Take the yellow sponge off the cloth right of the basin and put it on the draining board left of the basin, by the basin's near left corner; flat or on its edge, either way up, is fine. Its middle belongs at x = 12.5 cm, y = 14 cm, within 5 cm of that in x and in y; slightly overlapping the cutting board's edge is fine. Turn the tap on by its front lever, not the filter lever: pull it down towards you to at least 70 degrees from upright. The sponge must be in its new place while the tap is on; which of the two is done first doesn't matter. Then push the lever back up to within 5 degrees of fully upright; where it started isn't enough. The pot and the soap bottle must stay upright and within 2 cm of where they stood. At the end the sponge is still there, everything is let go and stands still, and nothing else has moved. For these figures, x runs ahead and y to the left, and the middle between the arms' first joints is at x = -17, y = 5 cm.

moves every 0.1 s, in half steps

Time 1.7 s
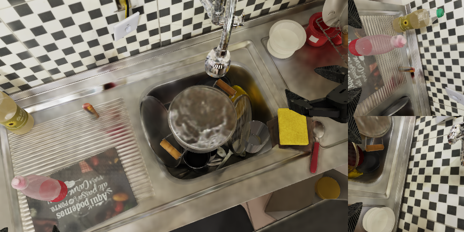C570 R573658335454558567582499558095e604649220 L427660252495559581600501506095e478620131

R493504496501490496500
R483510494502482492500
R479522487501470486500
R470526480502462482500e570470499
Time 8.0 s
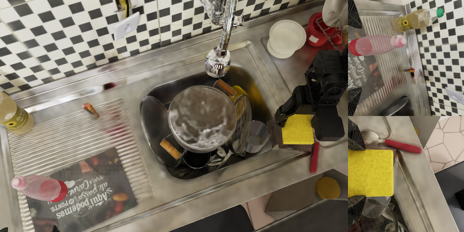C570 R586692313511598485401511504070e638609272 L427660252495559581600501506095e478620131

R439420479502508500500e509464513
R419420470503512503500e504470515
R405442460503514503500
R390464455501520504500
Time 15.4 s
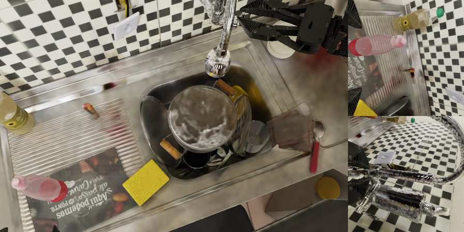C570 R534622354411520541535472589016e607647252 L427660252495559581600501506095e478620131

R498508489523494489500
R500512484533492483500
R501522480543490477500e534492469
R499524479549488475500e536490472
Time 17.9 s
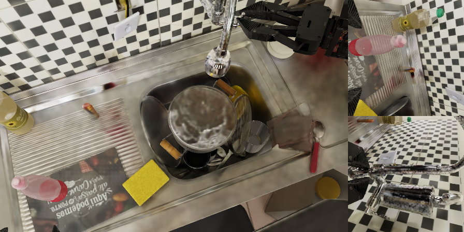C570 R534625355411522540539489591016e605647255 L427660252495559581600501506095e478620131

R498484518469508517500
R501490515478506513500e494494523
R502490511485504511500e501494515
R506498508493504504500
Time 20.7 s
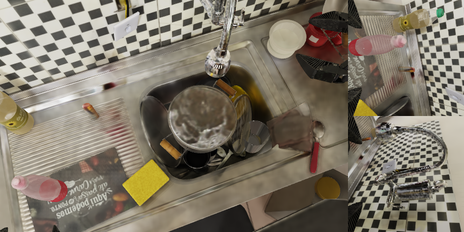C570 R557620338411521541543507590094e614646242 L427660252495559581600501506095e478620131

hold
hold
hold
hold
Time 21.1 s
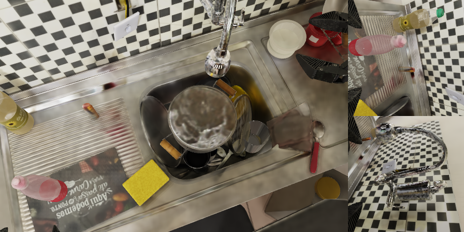C570 R557619338411521541543507590094e614646242 L427660252495559581600501506095e478620131

hold
hold
hold
hold
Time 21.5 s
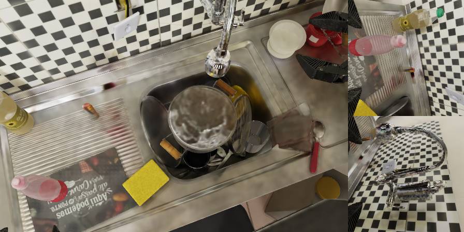C570 R557619338411521541543507590094e614646242 L427660252495559581600501506095e478620131

done
